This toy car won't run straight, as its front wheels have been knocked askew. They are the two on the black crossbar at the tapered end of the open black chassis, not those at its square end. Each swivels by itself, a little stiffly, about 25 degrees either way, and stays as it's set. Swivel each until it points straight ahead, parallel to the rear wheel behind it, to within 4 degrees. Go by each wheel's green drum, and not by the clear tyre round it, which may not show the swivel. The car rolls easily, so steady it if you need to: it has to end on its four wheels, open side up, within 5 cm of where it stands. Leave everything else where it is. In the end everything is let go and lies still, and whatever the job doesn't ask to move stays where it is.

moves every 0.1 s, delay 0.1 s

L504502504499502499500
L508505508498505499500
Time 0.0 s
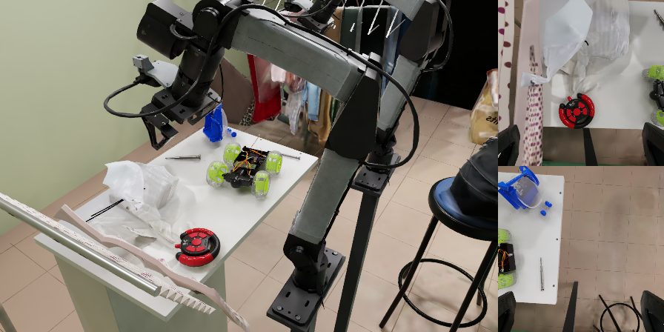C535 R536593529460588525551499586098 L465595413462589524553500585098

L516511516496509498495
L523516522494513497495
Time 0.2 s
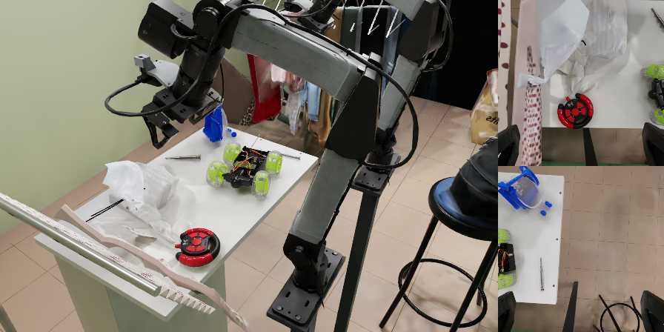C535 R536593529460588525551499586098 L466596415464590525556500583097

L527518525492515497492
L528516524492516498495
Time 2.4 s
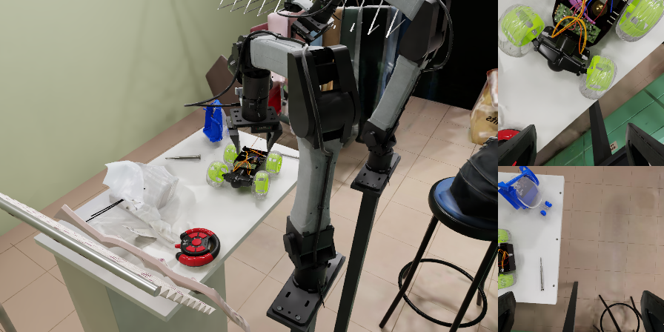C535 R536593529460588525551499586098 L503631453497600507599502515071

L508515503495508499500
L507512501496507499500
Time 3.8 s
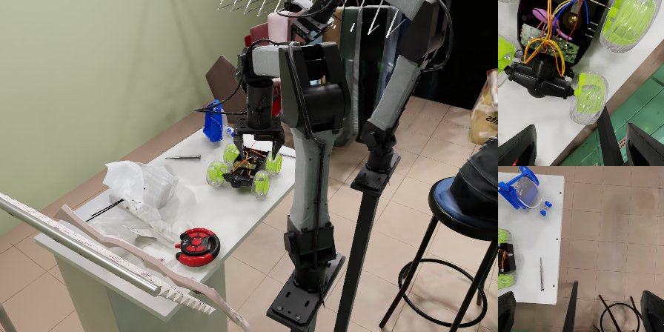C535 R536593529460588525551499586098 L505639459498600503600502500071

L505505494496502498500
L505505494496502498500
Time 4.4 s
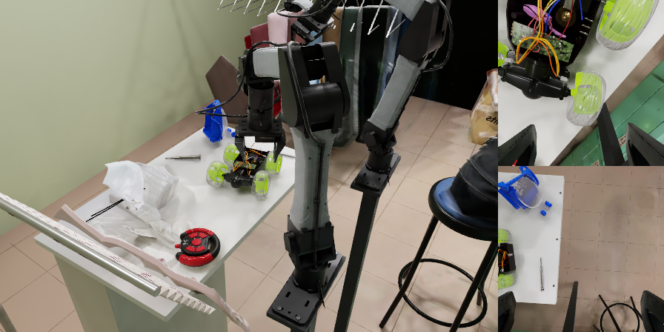C535 R536593529460588525551499586098 L506641458499600501600501498071

L501500497
L501500497
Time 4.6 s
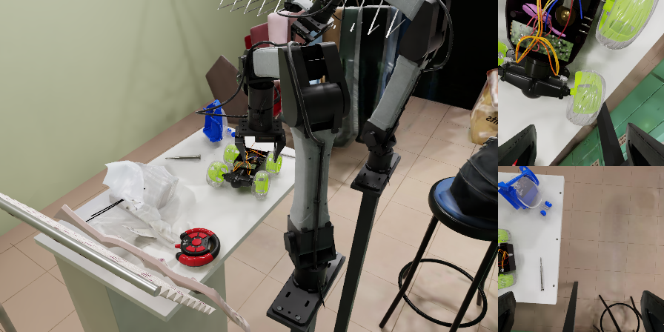C535 R536593529460588525551499586098 L506641458499600501600501498071

L501500498
hold
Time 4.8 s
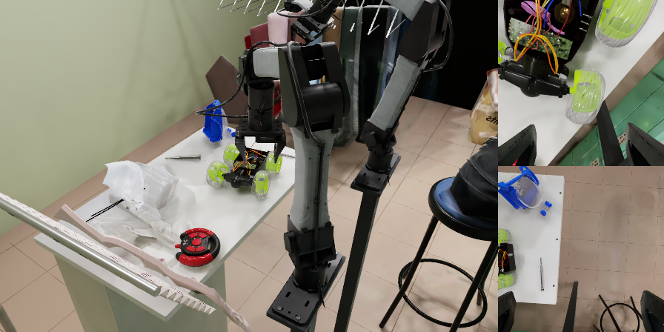C535 R536593529460588525551499586098 L507641457500600500600500498071

hold
hold
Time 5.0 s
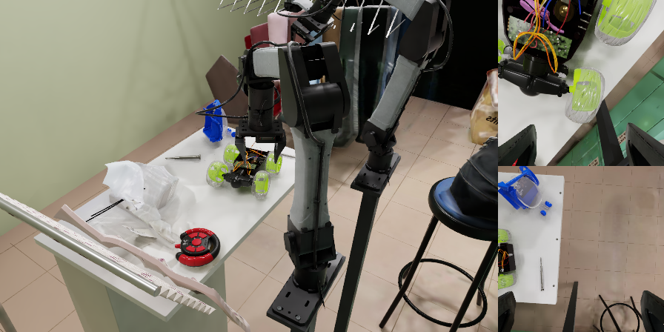C535 R536593529460588525551499586098 L507641457500600500600500498071

hold
L501508501500501500500
L501516502500503500500
L501525504501504500500
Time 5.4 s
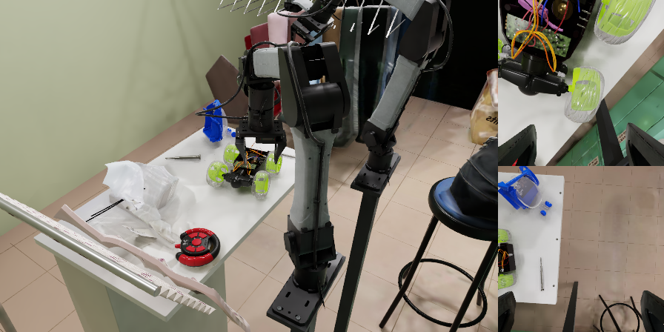C535 R536593529460588525551499586098 L507642456500600498600500498071

L499528509503506501500
L498525512505506501500
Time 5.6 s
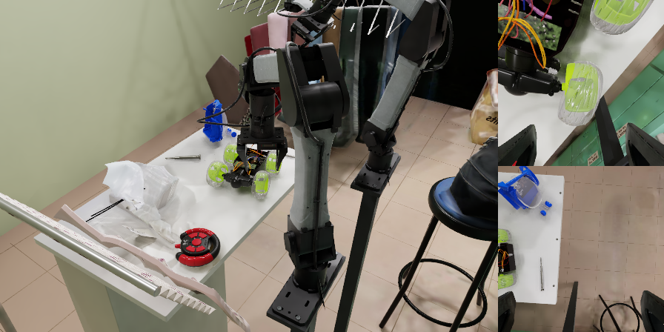C535 R536593529460588525551499586098 L508646454501600495600499496071

L497519513506506502500
L497512512507505502500
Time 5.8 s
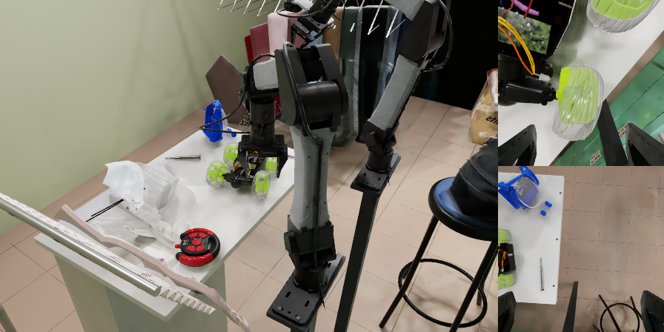C535 R536593529460588525551499586098 L508650454502600494600498494071

L497508510507504502500
L496504510506503502488
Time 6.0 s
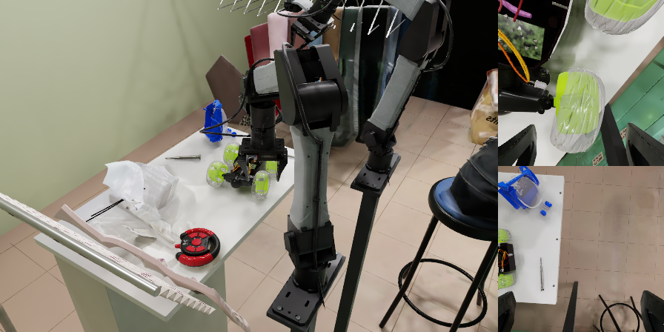C535 R536593529460588525551499586098 L509653454501600495600498492071

L496500511506503502488
L496497511506502502494
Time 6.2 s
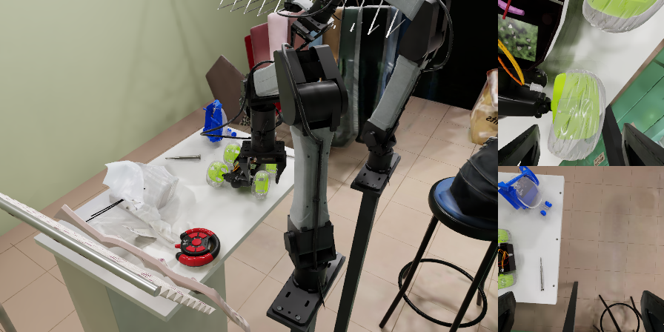C535 R536593529460588525551499586098 L509654454501600495600498491063

L496497510505502502500
L496497510505501501500
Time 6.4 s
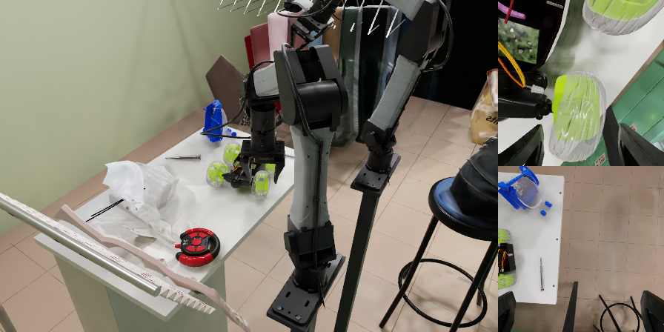C535 R536593529460588525551499586098 L509654454501600495600498491060

L496497510505501501500
L497497509505501501492
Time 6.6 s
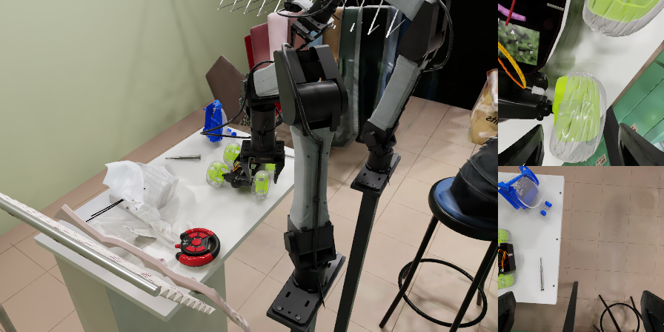C535 R536593529460588525551499586098 L508654454501600496600499490060

L497497507504500501492
L498497505503500501495
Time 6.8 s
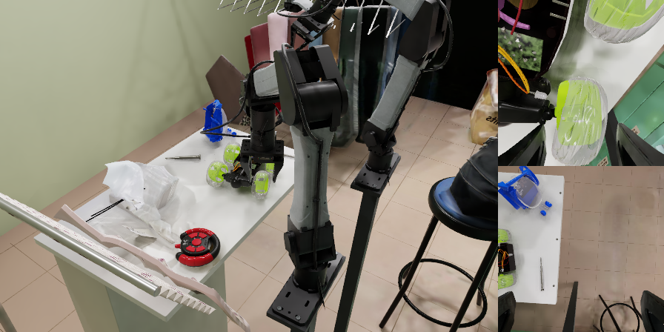C535 R536593529460588525551499586098 L508654456501600498599499489055

L498497503
L499497501
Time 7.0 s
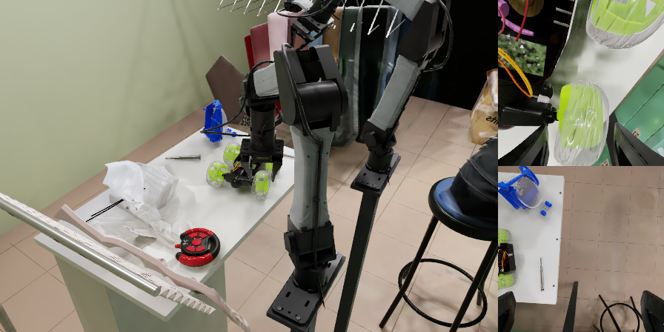C535 R536593529460588525551499586098 L508654456500600499599500489053

L499497501
L500497501501500500470
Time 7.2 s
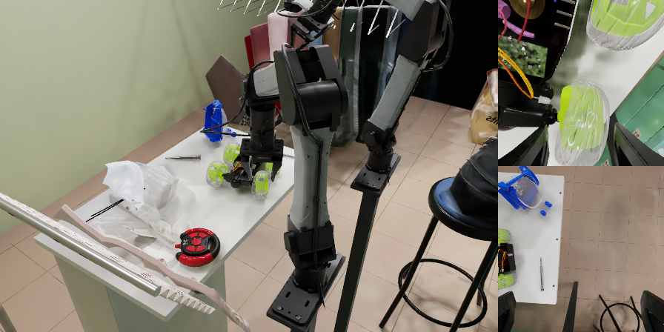C535 R536593529460588525551499586098 L508654456500600499599500489053

L500497500501500500470
L500498500501500500484
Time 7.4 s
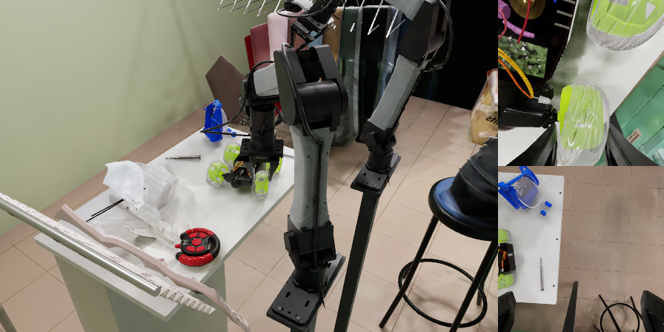C535 R536593529460588525551499586098 L508654456500600499599500489035

L500498500501500500492
L500498500501500500492
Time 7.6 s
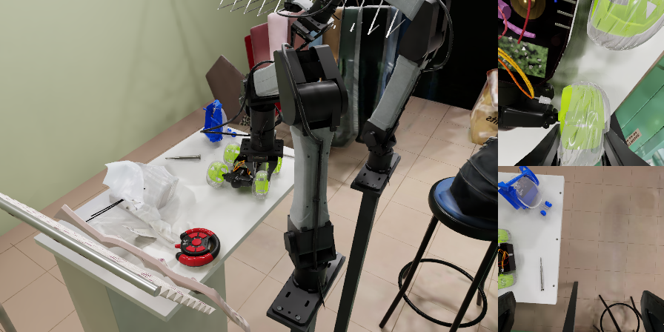C535 R536593529460588525551499586098 L508654456500600499599500489032

L500498500501500500492
L501498500500505500490
L501499500500510500490
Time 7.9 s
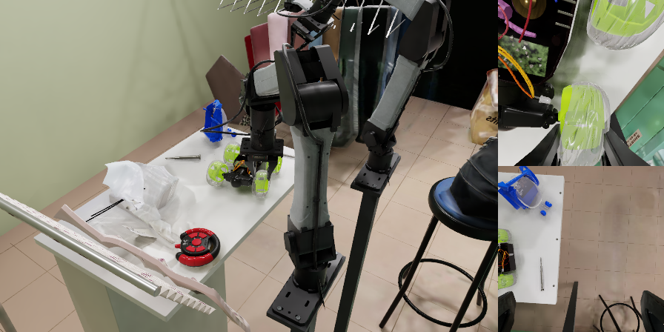C535 R536593529460588525551499586098 L508653457500600500599500489032

L500500500500516500490
L500500500500520500490
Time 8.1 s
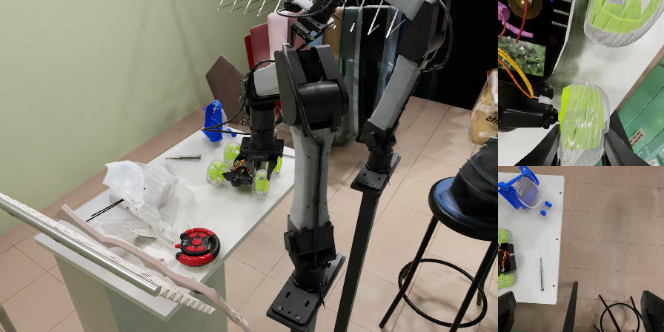C535 R536593529460588525551499586098 L508653457500600500599500484032

L500500500500521500490
L500500500499521500490
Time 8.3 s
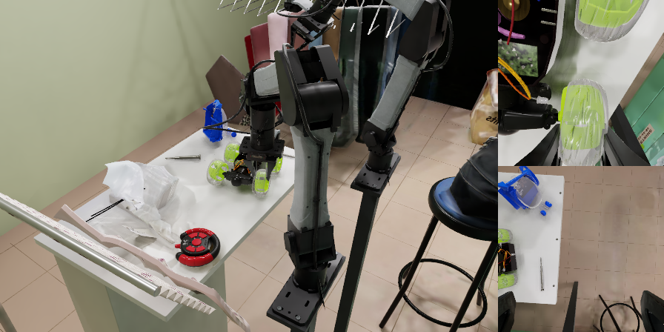C535 R536593529460588525551499586098 L508653457500600500597500475032

L500500499499515500490
L500500500500510500490
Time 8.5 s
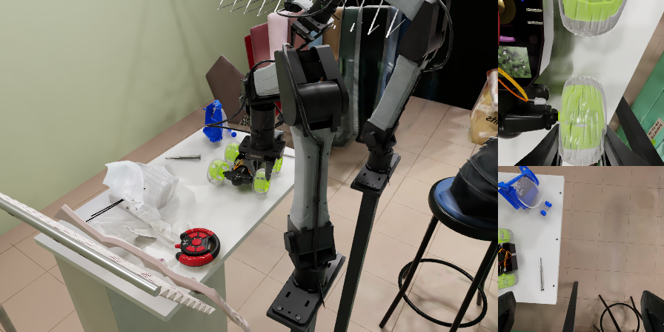C535 R536593529460588525551499586098 L508653457500600500594500466032

L500500499500505500490
hold
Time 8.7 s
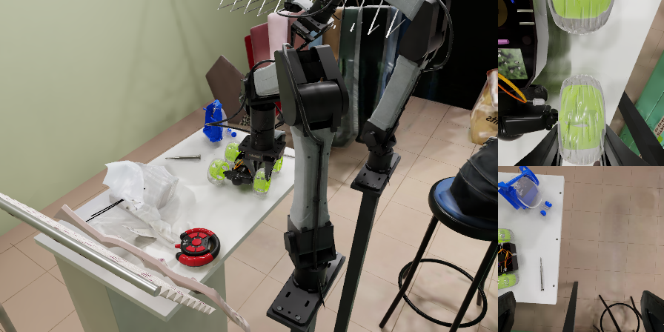C535 R536593529460588525551499586098 L508653457500600500592500462032

L500500499499501500523
L499501499499501500523
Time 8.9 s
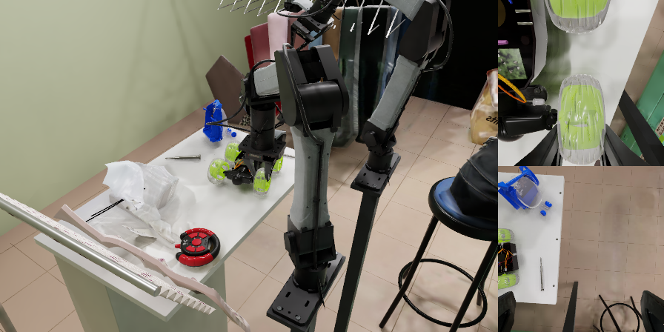C535 R536593529460588525551499586098 L508653457500600500592500461034

L499501499499501500516
hold
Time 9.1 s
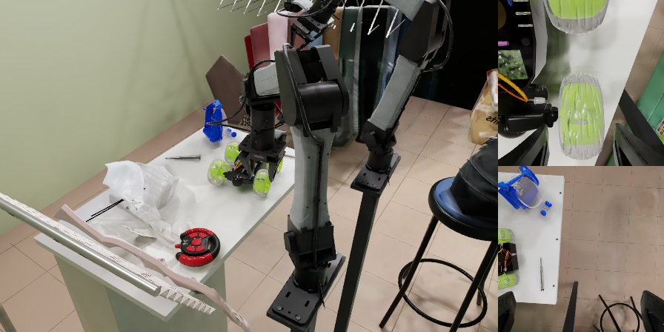C535 R536593529460588525551499586098 L508653457500600500592500460053

hold
hold
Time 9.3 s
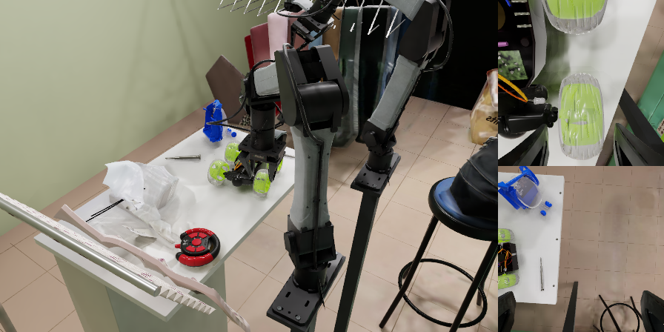C535 R536593529460588525551499586098 L508653457500600500591500459053

L499492500499502500509
L499483500499505500509
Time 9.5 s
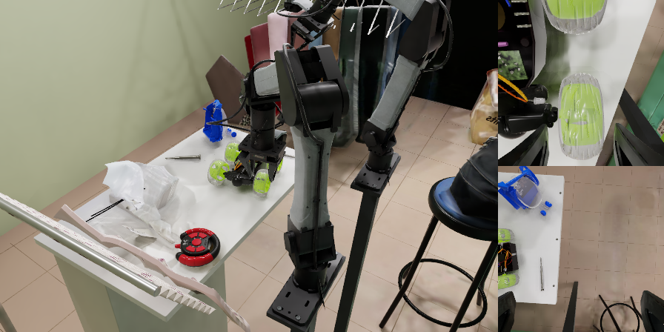C535 R536593529460588525551499586098 L508653457500600500591500459055

L491469504499511500507
L484459505498516500500
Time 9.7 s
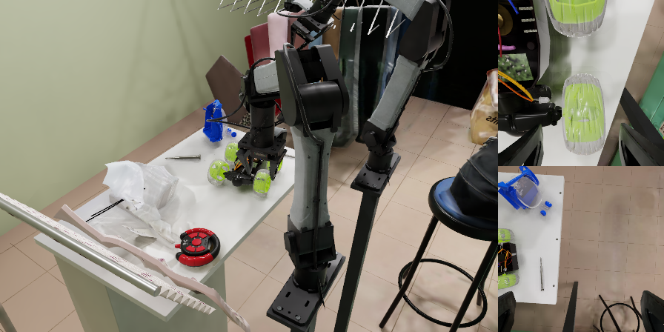C535 R536593529460588525551499586098 L507650458500600502590501457062

L473466506497518500500
L466481505494518499500
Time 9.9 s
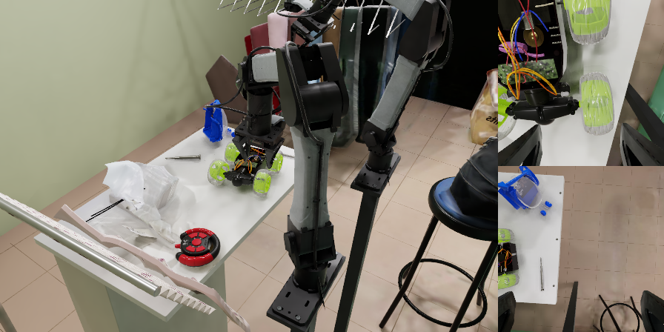C535 R536593529460588525551499586098 L504642462498600506587505450063

L470499501491517498500
L470510502490517497500
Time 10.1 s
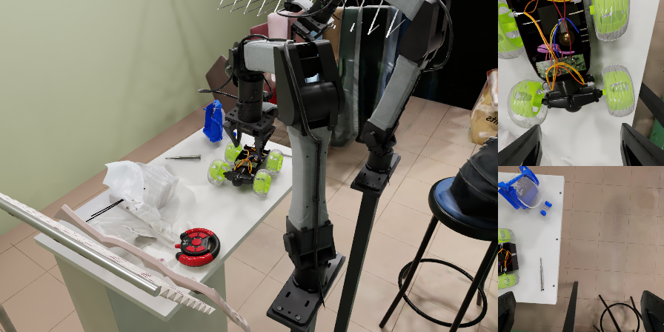C535 R536593529460588525551499586098 L498637465497600508583507444063

L473510503491516497500
L474509505493515498500
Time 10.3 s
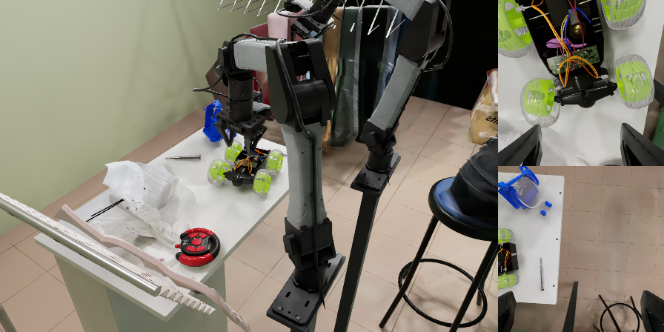C535 R536593529460588525551499586098 L493637466498600506578505438063

L478509504494513498500
L487510499493509498500
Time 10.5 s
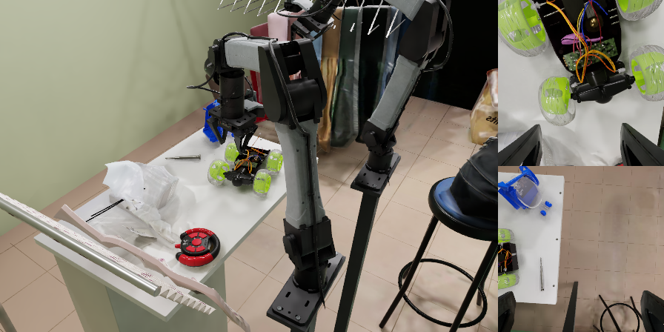C535 R536593529460588525551499586098 L488637469498600505574505433063

L489510498494507497500
L490511498494506497500
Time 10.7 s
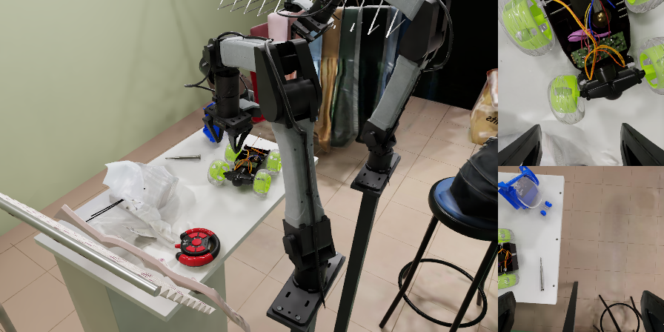C535 R536593529460588525551499586098 L486637470498600505570505429063

L489511498494505497500
L490512498494504497500
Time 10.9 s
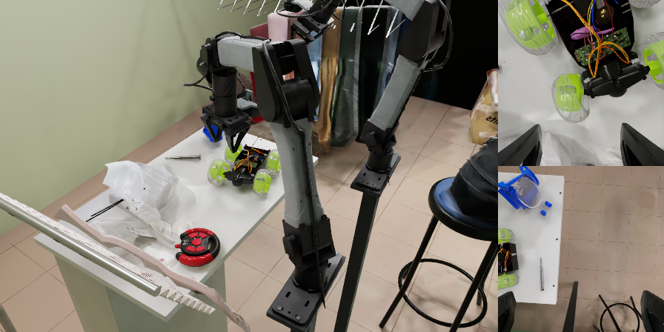C535 R536593529460588525551499586098 L484637470498600505568505427063

L492512498494504497500
L492511498494504497500
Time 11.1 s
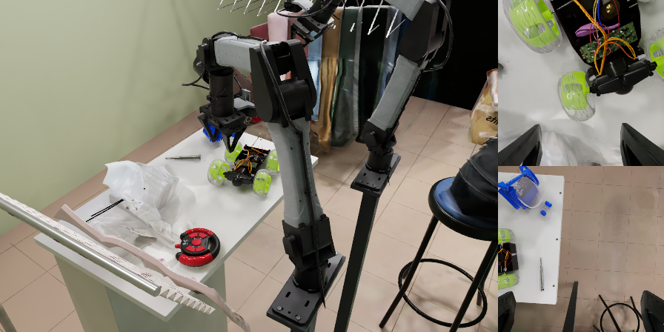C535 R536593529460588525551499586098 L483637471498600505566505425063

L492511498494503497500
L493512497494503497500
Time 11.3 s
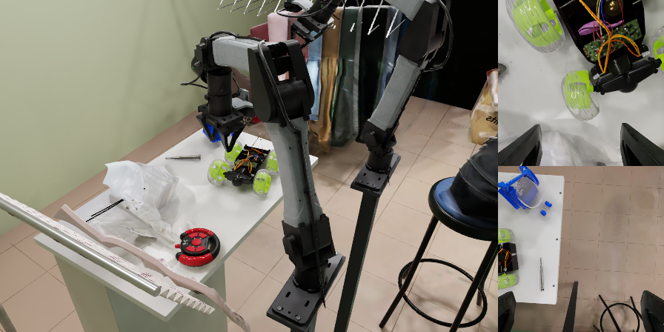C535 R536593529460588525551499586098 L481637472497600505565506424063

L495512495494501497500
L498512494494501497500
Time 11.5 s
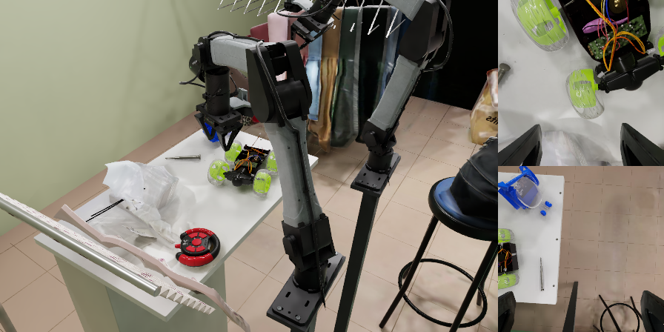C535 R536593529460588525551499586098 L480637472497600505564506423063

L499512494494500497500
L499512494494499497500
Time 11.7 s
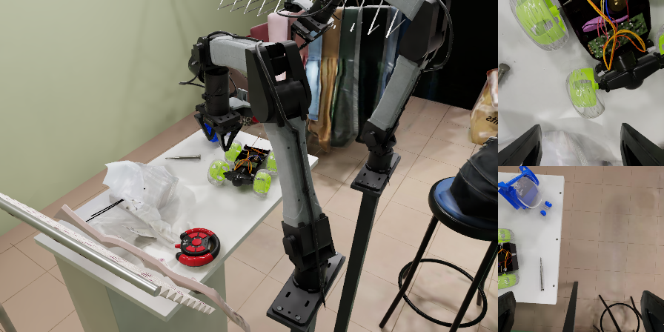C535 R536593529460588525551499586098 L480637472498600505563505423063

L499512494494499497500
L499512494494499497500
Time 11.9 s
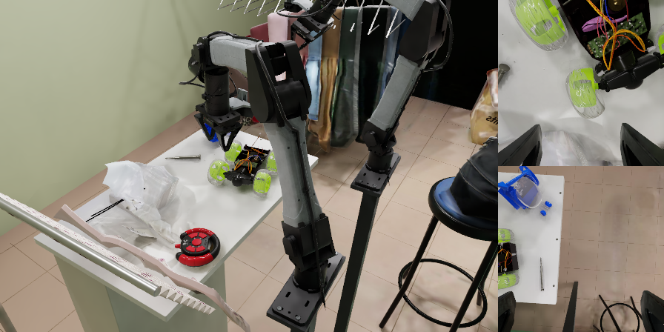C535 R536593529460588525551499586098 L480637472498600505563505422063

L499510495495499498500
L500506496497499498500
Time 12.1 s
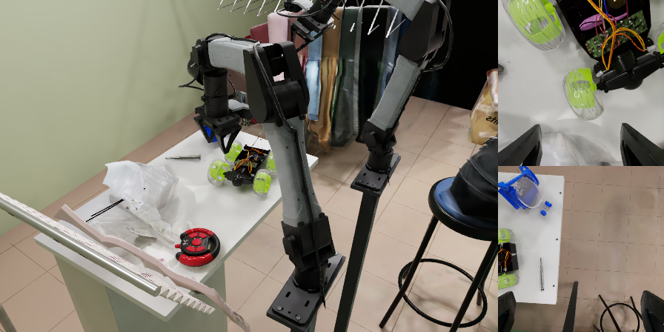C535 R536593529460588525551499586098 L480639472499600502563502423063

L500501498
hold
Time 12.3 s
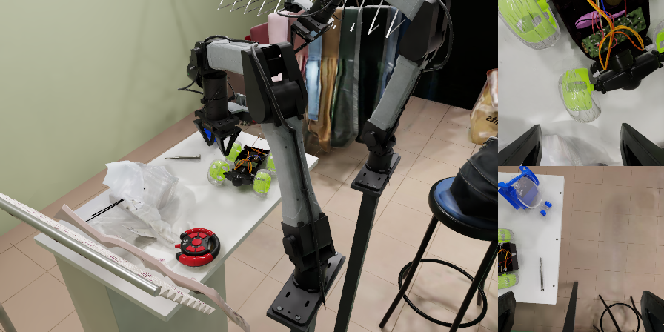C535 R536593529460588525551499586098 L480640471500600500563500423063

hold
hold
